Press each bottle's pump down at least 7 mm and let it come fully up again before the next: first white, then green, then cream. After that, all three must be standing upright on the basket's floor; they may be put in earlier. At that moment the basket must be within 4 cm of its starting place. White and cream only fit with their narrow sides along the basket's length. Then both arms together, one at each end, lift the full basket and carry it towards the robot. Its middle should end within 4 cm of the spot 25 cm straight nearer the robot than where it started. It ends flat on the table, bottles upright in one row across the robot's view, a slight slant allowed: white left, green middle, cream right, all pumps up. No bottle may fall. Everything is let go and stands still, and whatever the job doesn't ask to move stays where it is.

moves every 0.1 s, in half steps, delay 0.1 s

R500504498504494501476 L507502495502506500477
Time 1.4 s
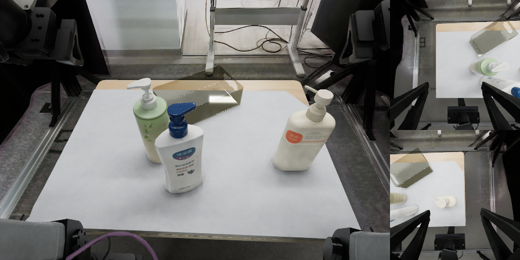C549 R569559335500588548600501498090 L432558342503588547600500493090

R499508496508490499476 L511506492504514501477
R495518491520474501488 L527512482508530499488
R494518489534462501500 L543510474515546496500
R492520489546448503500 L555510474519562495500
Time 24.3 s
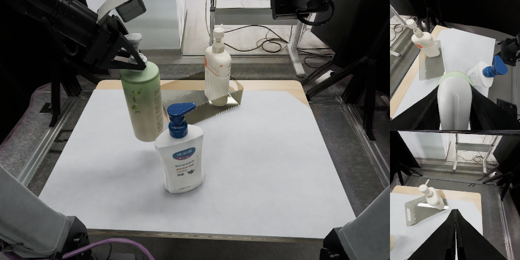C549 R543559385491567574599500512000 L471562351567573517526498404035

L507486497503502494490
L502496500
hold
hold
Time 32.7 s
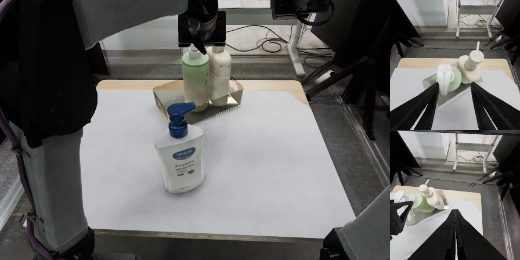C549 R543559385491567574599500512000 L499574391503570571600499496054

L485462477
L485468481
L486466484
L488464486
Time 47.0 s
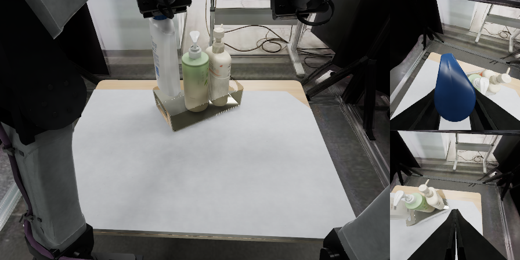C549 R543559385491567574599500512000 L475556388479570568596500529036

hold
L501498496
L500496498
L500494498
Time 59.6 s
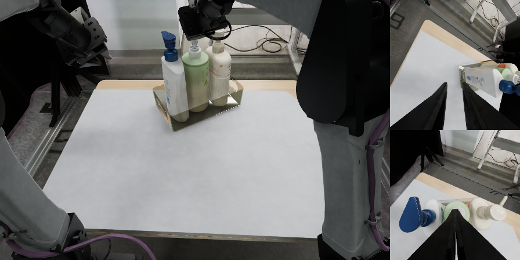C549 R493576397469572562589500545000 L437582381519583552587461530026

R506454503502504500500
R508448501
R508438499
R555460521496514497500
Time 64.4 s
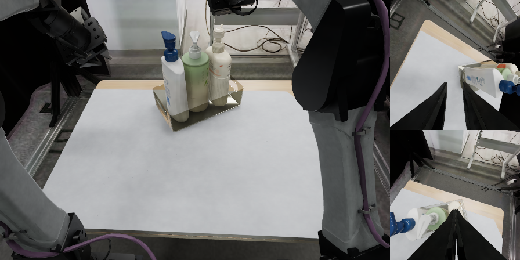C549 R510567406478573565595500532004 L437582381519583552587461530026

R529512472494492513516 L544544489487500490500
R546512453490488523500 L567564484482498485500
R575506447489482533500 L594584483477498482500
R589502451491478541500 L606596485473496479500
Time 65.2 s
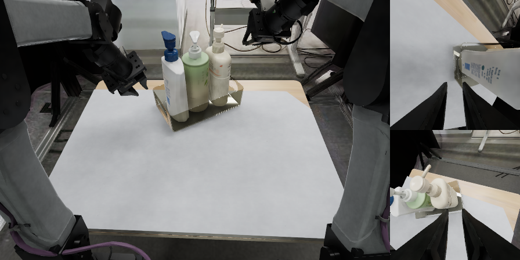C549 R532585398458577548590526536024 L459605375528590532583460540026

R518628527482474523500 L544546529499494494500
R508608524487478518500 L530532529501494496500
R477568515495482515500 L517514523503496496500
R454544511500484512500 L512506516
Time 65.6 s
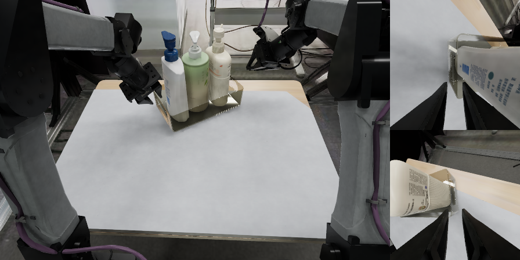C549 R537609403448578534584538539024 L466613377530591530581459543026

R450524506502490511500 L510500512
R450518506505492509500 L509498509
R462510500503494509500 L509500508
R479508495499496508500 L507498507
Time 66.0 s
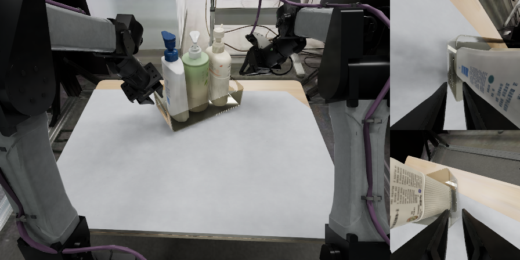C549 R532613406446577534581538544024 L466614378530590530580459543026

R491508491497498508500 L505496507
R494508489495498507500 L503496505
R494510489495498507500 L502496502
R494510487493498507500
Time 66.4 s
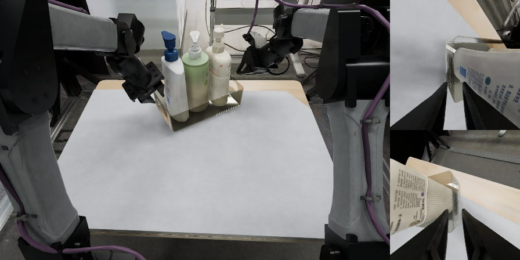C549 R530613406445576535581538545024 L467613379531590531580458543026

R496510487493498507500
R497508491495498505500
R497506491
R499506494
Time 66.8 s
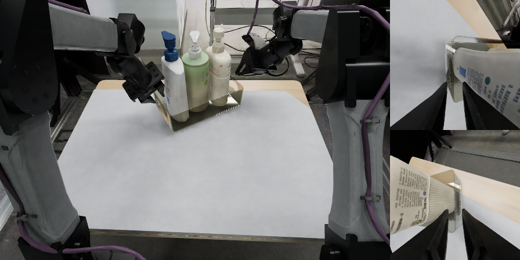C549 R529614406443575533579541545024 L467613379531590531580458543026

R499504496
hold
hold
hold
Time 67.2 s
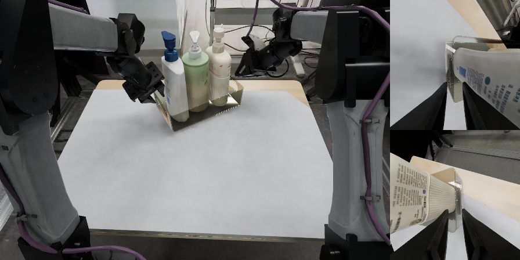C549 R529614405442575532579542545024 L467613379531590531580458543026

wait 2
R495506507 L503514505
R488514514 L505528509
R480526523 L508546515
R475528532 L509560518
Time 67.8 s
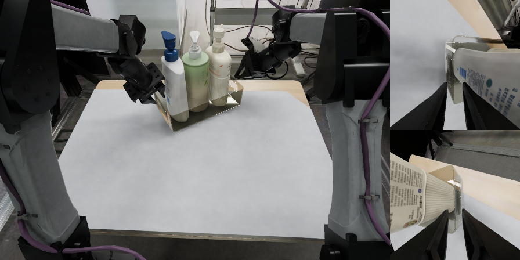C549 R529617405442576530579543544024 L468615380531590530580458543026

R468524537506502499500 L507556517
R467520539509502497500 L506548513
R476510539511502498500 L501532506
R484506536511502496500 L500522500
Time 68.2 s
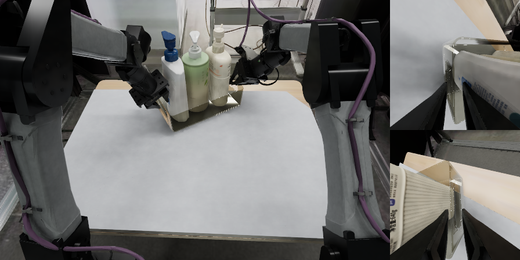C549 R524624407441576528578545543024 L469622383531590530580458542026

R493496529511502496500 L499518494
R498488526511502496500 L499516494
R498484522509502497476 L499516494500500502475
R499484520509502497476 L499516494500500502475
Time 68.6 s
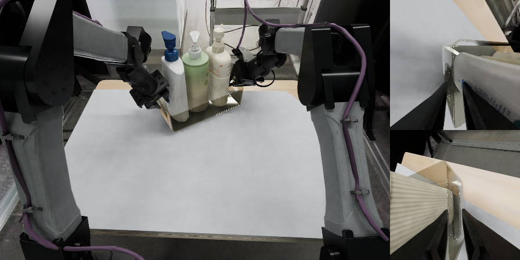C549 R523627409442576529579544544020 L468623383530590531580459543018

R497486518506504499484 L507510497500502498490
R494486513503506505485 L505510497501500496490
R494486513503506507486 L505510497501500496490
R498488514503506507486 L505510495
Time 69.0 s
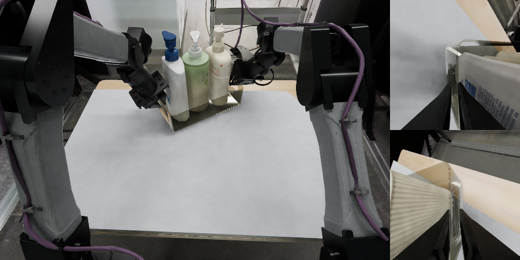C549 R523626410444577530579540546015 L468623383529591531581460543011

R498488514503506507490 L505510497
R496488512503506507490 L505510497
R490456525509504509490 L509490509505502495490
R484428536517502511490 L514472525511502492490
R479380545524500514490 L520438540518502491490
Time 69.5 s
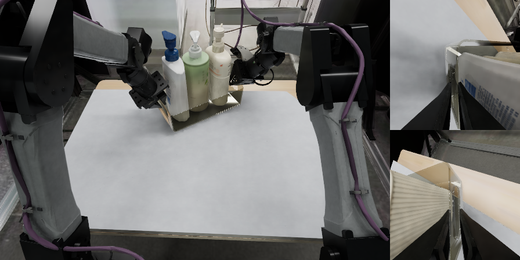C549 R523626410444577530580539546015 L468623383528591532581460543011

R472336548531498519490 L524402552524504488490
R471292544535496524490 L527366557529506486490
R469252540540494527490 L529330559535508483491
R472246524540494527490 L529324547535510483491
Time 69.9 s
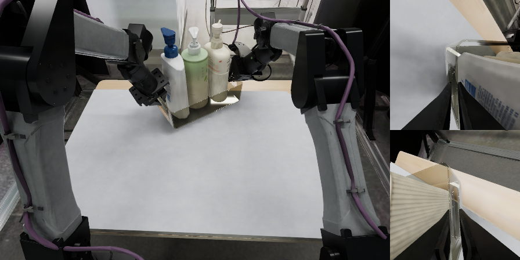C549 R522623413447579532581536546014 L468620385527591532580460545011

R469260503536494530490 L526328528531512485491
R469294467529498531490 L521352495525518484491
R471302443529502531490 L518362477525522484491
R475298415536512530490 L515368458529530482491
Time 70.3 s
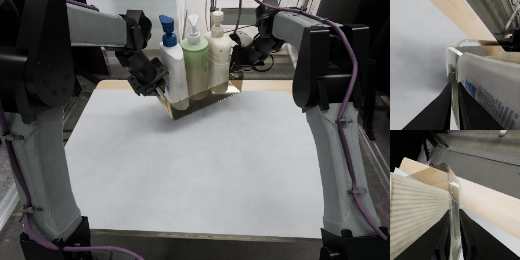C549 R523617412448579533583536543014 L468615385527592530582462543010

R476292407544516529490 L516374454535536481491
R475296401550522530490 L512384449540542480491
R473306403552526529490 L508394451540542480491
R469316404554526531490 L506406448537544482491
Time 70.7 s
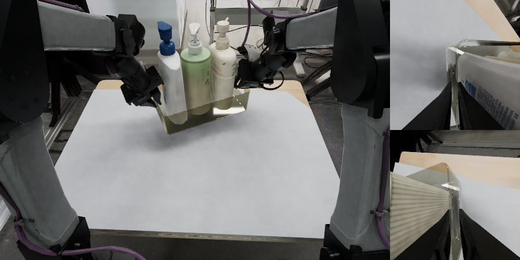C549 R525615389454581537588536530014 L467612370531592523587463533010

R469324406554528531490 L507414446535544481491
R466330407553528533490 L511420443533542481491
R464334409555528533490 L512426439529542480492
R462338423555526535490 L513430443527540480492
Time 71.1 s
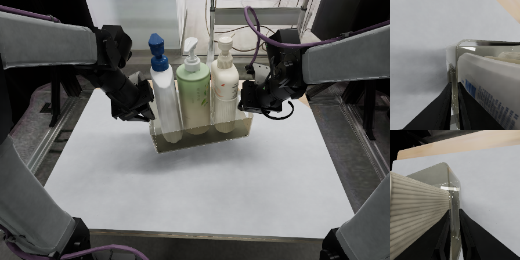C549 R526613362463581545593534514014 L465611355535592518591462516010

R460342435555526535490 L516434448526536480492
R459356463555522535490 L519450460524530477492
R460372481555520537490 L521464469522526477492
R460394512553514537490 L523484485520520477492
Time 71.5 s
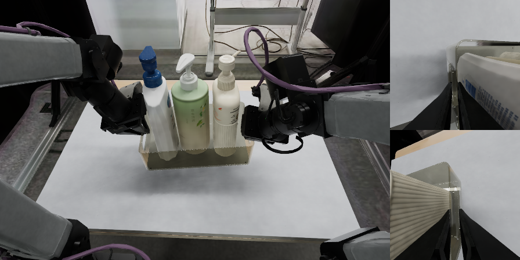C549 R525611341471581551594533502014 L463611343537592514593462501009

R460408536555510537490 L524498500520514477492
R462414563557508534490 L523500518522510477492
R463416577559506534490 L525496534524508476492
R467420582556506531490 L522494538524508477492
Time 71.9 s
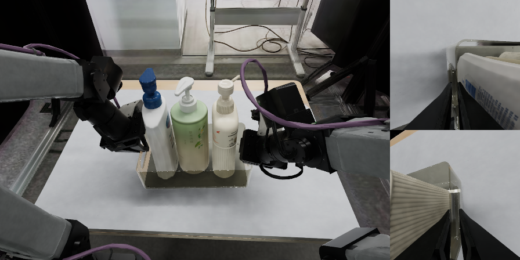C549 R524620332472583549594533498014 L462619337537592509593463498009

R472432576550506528490 L521496534520506479492
R475436565545506525490 L516490525517504480492
R481442554537506522490 L513488518513504482492
R487456541529506519490 L511496508509502483492
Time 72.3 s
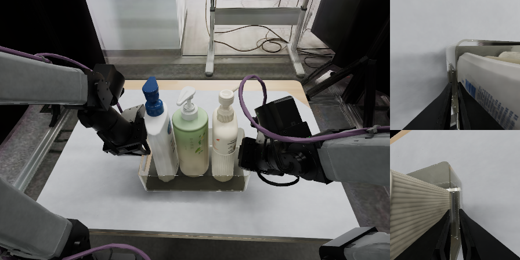C549 R524624332471581551594535498014 L462623338537592511593463496010

R492472527522506516490 L506504499505502485492
R497484518516506513490 L503510494502500486492
R500496510511506510490 L502516490498500489492
R500490512511506510490 L501516492498500489491
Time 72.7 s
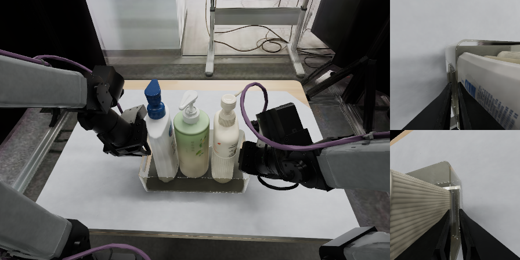C549 R524626332470580553593536499013 L463623338538592512592462494010

R500490512511506510490 L499516492496500489491
R500490512511506510490 L499516492496500489491
R500490512511506510490 L501514492496500489491
R500490512511506510490 L501516492496500489491
R500488512511506508490 L501514492496500489491
R500488512511506508490 L499516492496500489491
R500490512509506508490 L499514492496500489491
R500490512509506508490 L501514492496500489491
R500488512511506508490 L501516492496500489491
R500490512511506508490 L501514492496500489491
R500490512509506508490 L501514492496500489491
R500490512509506508490 L499516492496500489491
R500490512511506508514 L501516492496500489517
R500490512511506508513 L501514492496500489517
R500488512511504508511 L501514492497500491514
